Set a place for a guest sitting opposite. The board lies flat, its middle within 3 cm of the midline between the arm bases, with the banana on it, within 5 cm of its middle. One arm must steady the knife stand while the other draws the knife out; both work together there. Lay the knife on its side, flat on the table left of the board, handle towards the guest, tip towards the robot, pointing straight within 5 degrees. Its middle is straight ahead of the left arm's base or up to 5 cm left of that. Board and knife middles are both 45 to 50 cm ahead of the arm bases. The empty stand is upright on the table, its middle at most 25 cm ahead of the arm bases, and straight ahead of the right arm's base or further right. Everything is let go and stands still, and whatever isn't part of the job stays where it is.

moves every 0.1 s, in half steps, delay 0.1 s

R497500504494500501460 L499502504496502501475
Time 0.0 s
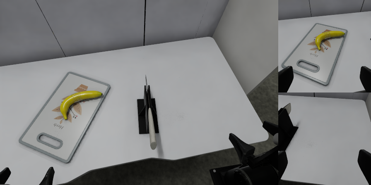C559 R571615290473550582595498532100 L431616267500551586600497501100

R495500507489500502460 L499502508491504503475
R488500520475500504474 L499504518479508506487
R483496529465500504493 L497506528470514509500
R474494542457502505500 L496504536463518512500
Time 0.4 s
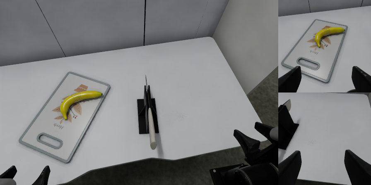C559 R570616292472556578594502533060 L430617268501557582600499499076

R469494551455502504500 L497504542463522512500
R459494558455504502500 L495504550463524514500
R453494563457504501500 L495504554463526514500
R450496566462506497500 L493506562465528514500
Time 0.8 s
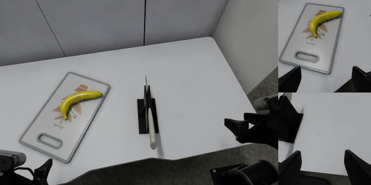C559 R564615299471574560594512531060 L430619275506575566599503487076

R450500568467508494500 L495506566467530513500
R446504568472508495500 L498510571468532509500
R444506567475508494500 L497514577470532507500
R440508565479508494500 L498518581472532507500
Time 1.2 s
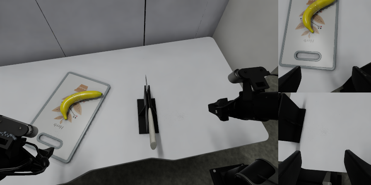C559 R555615309474586544596516525060 L429622284510588547595505470076

R440510565481506495500 L500520583477532506500
R439516560485506493500 L499524585479532504500
R437518558487506494500 L499526585481532505500
R434522553487506494500 L502530584485532505500
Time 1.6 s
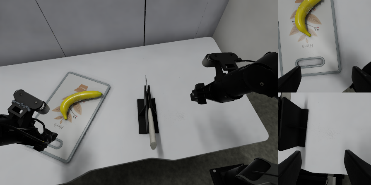C559 R544619319479593532597515520060 L428627299513595527587502452076

R434522555489506494500 L504534582485532504500
R434526553491506494500 L504534582489530502500
R435530550493506495500 L502536582489530502500
R433532545493506495500 L504538580491530503500
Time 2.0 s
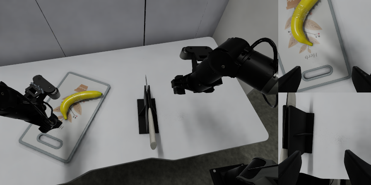C559 R534623326483595526598513516060 L427633310515597517580499439076

R431532545495506495500 L507540578494528501500
R430534543497506495500 L507542576496528501500
R430536541497506495500 L507542576496528501500
R430540539497504495500 L509544577498528500500
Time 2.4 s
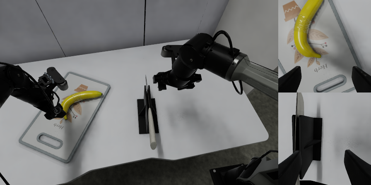C559 R521630333487597522599511512060 L427641323515598509568496427076

R431542537496504497500 L509544577498528500500
R436540531498504498500 L510544573500526500500
R445536527500504498500 L511540567502522500500
R456526521 L511532551502518500500
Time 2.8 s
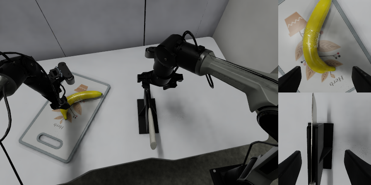C559 R512636337489597519599510511060 L427648334516599506558496419076

R470516519502502498500 L511526542502516500500
R479510515 L510520536502514498500
R486506512 L509518532502512498500
R490506510 L509516528502510498500
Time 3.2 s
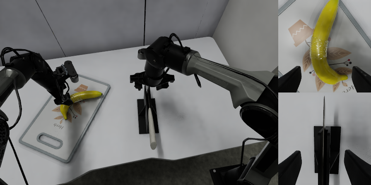C559 R507639338489598519599509510060 L428652340515599505551496414076

R492504509 L510512524502508498500
R494504509 L511510520502506498500
R494502509 L509508520
R496500510 L509510520502506498500
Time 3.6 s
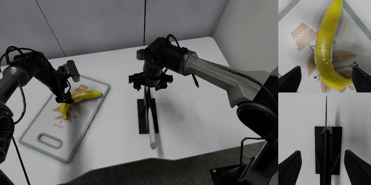C559 R506640339490598519599509509060 L428655343515599504548497412076

R496500510 L509510520502506498500
R497500508 L509508516
R497500508 L510504512
R499498506 L511500508
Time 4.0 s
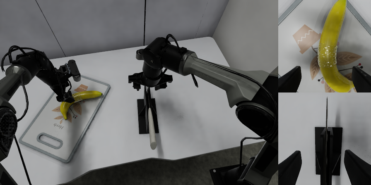C559 R506640339490598519599509509060 L428656345515599504546497411076

R499498504 L511500508
L509500506
L507500505
L506500503
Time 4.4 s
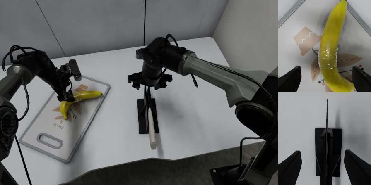C559 R506640339490597520599508510060 L429656345516599505545497411076

hold
hold
hold
hold
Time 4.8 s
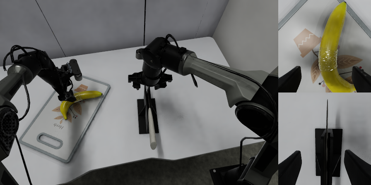C559 R506640339490597520599508510060 L429656345516599505545497411076

hold
R502512502496502497500 L500510500
R501522504491502492500 L500520502
R503544505488502488500 L502538502
R508556501484500485500 L502550498498498500500
R513558496482500485500 L503554494
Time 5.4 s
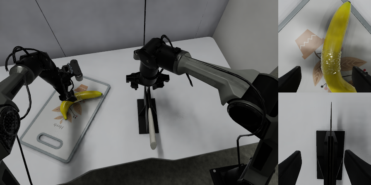C559 R504645341493598517599506509060 L429660347516598507546498411076

R513538496486500489500 L503538492
R513528496489500492500 L501532492
R511524496491500494500 L501528492
R509526493493500495500 L501528492
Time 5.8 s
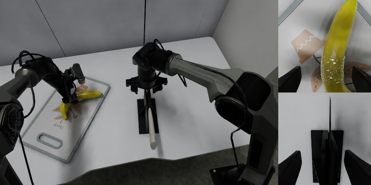C559 R505651341497599513600502509060 L429665347516598507546498411076

R507526493493500495500 L502528490496498501500
R507524495493500495500 L502526490
R509522493493500495500 L502522488
R509520495494500497500 L500522490
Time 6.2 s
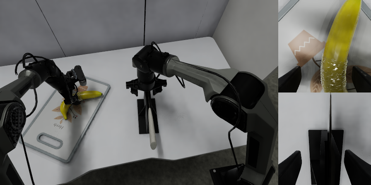C559 R505655340500599510600499509060 L430668348516598506546498411076

R507520497 L498522489
R507516497 L498518489
R509514495 L500514488
R509512493 L500510488
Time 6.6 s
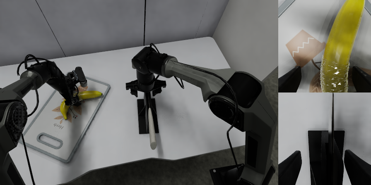C559 R505656341500599511600499509060 L430670348516599506547498412076

R509510493 L500508488
R509508495 L500508488
R509508495 L500508488
R509508495 L500506490
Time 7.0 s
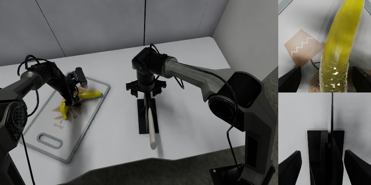C559 R505656340500599510600499509060 L430670347516599506547498412076

R505506497 L499504494
R503502496
hold
hold
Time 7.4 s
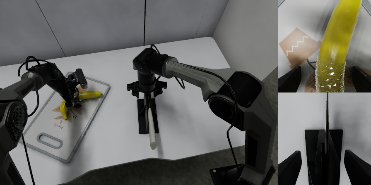C559 R506657340501600509600499509060 L430671346516599505547497412076

hold
hold
R500500500500500500460 L498500500502500500460
R500500500500500500460 L498498502502500500460
R500500500500500500460 L500498502500500500460
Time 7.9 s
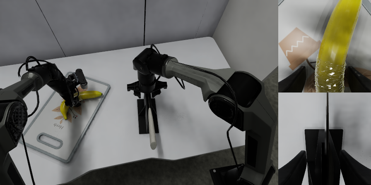C559 R506657340501600509600499509026 L430671346516599505547497412042

R500500500500500500473 L500498500500500500460
R500500500500500500480 L500498500500500500465
R500500500500500500480 L500498500500500500465
R500500500500500500480 L500498500500500500466
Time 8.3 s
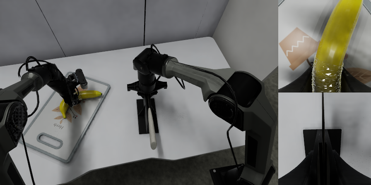C559 R506657340501600509600499509020 L430671346516599505547497412035

R500496500 L500492500
R502492500500502500490 L498484498
R514488498500510500490 L496474487
R525482498500516500490 L492464474498500500490
R547478498500530500490 L484468451
R563476497500540500490 L479476431492500499490
R574476495502548502490 L468488429494500499490
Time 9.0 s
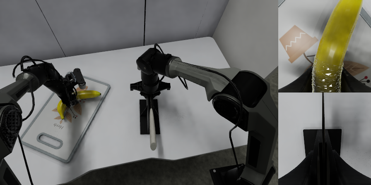C559 R512657339503600507600497498020 L429666340516599505547497412035

R576476495504552503490 L460494436
R574478493506554503490 L455504466502500498490
R574480493506554503490 L453512492
R574482493506552503490 L461518514508500499490
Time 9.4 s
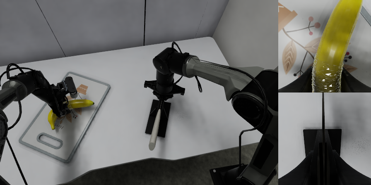C559 R524656336505600505596496474020 L423666332516599502546494412035

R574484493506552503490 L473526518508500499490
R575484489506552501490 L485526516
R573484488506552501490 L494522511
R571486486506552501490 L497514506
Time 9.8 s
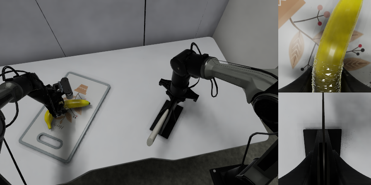C559 R536655334507600504585496448020 L419669334516599505546497411035

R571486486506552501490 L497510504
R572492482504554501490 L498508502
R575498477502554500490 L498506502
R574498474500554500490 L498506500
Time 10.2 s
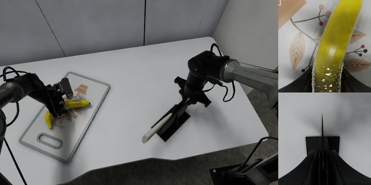C559 R549653331508600505565499424019 L419670334516599506546498411035

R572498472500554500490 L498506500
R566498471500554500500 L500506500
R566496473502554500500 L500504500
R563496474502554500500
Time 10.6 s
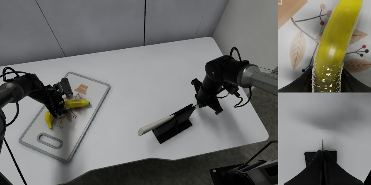C559 R559654326509600501544497410001 L419670334516599506546498411035

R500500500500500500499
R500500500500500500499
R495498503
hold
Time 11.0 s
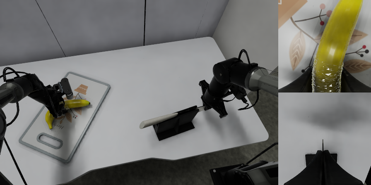C559 R563654324509600500535497406001 L419670334516598506546498411035

hold
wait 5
R500498500500500500540 L500500500500500500528
R500498500500500500540 L500500500500500500528
R500500500500500500540 L500500500500500500523
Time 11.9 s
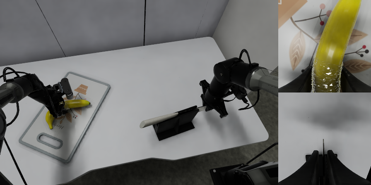C559 R563654325509600500535497406031 L419670334516598506546498411058

R500500500500500500528
R500500500500500500515
R500500500500500500505
hold
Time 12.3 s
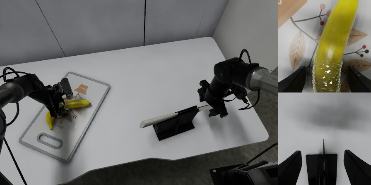C559 R563654325509600500535497406059 L419670334516598506546498411062

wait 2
R494500497 L500490500
R490500496 L500478500
R477502492 L499458494500496500491
R465502490 L498436489500492500491
R454502486 L497432469498478502495
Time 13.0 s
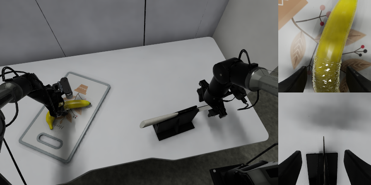C559 R561653324509600501534497406059 L419668334517598506547498412056

R450502483502498500500 L496438453495468503500
R448504483 L495454436493458503500
R450504485 L496466428491454503500
R452506486 L495474426491452503500
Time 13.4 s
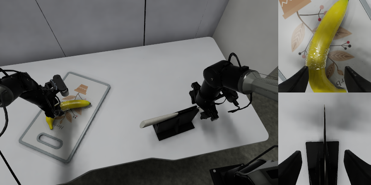C559 R553653321509600502535498406059 L419659326514599508565497424053

R453506488 L494478428493450503500
R463506492 L494482432495450503500
R472504495 L493486436497450504500
R482504499 L490490441497450504500
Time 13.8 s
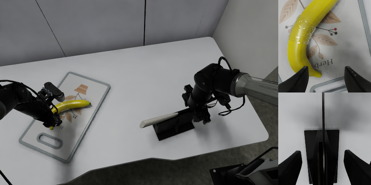C559 R547653319509600502534499406059 L418656314512599507583494445053

R490504500 L489492447499450504500
R494504501 L488494451499450504500
R496504501 L488496453499450506500
R496504501 L487498457501450506500
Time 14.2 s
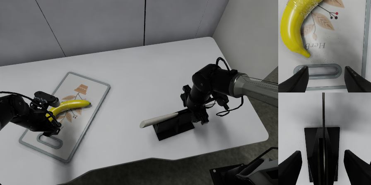C559 R546653319509600502534499406059 L418656306509599507594494467053

R496504501 L487498459501450506500
R496504501 L486500463501450504500
L485500467501450504500
L485502471503450505500
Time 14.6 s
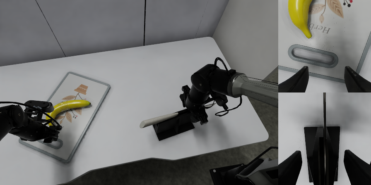C559 R546654319509600501534498406059 L416656298505600507600495495053

L484504473503450507500
L484504477503450507500
L483504479503448507500
L483504483505450505500
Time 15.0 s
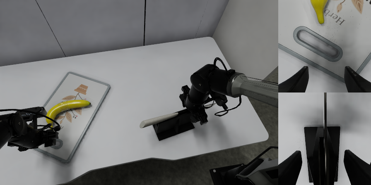C559 R546654319509600501535498406059 L414658292501600507596497527053

L482504485505450505500
L481504491505450505500
L481506493505450507500
L480506497505450507500
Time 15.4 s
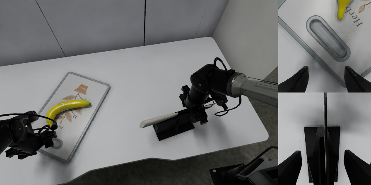C559 R546654319509600501535498406059 L413659289497600508585499553053

L480506499505450507500
L479508502505452505500
L479512502503452505500
L479514506503452505500
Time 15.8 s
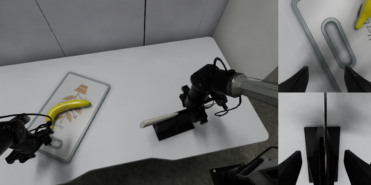C559 R546654319509600501535498406059 L410660289492599509567499574053

L478512508503454505500
L482508509503466505500
L483506513503472505500
L483504517503474505500
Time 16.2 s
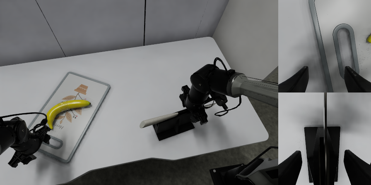C559 R546654319509600501535498406059 L408663288489599506550500586053

L480504521505472505500
L482502521505476505500
L482502519505480505500
L487498516503488505500
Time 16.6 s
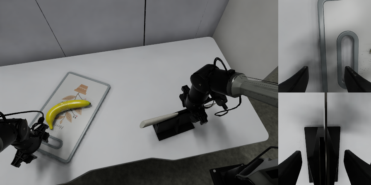C559 R546654319509600502535498406059 L407664289487599505536500593053

L489496514503494505500
L492494513
L492494513
L492496511
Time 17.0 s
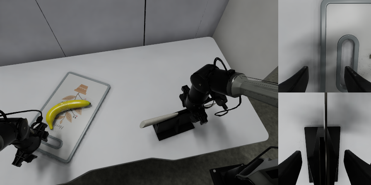C559 R546654319509600502535498406059 L406664290486599505532500595053

L492496511
L494496509
L497498508
L499498504
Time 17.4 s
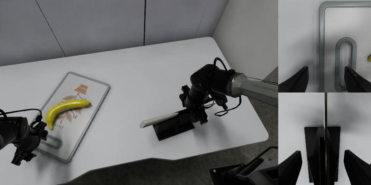C559 R546654319509600502535498406059 L405664291485599506533499594053

hold
hold
L504508501
L508518499
L511530498500502500500
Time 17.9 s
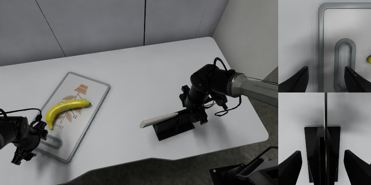C559 R546654319509600502535498406059 L405665292485599506532499595053

L511536494
L512538490
L510532490
L508526489
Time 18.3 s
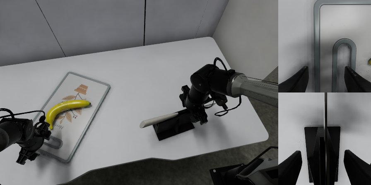C559 R546654319509600502535498406059 L406669292484599507533498594053

L506524489
L506524489
L506522489
L506520489
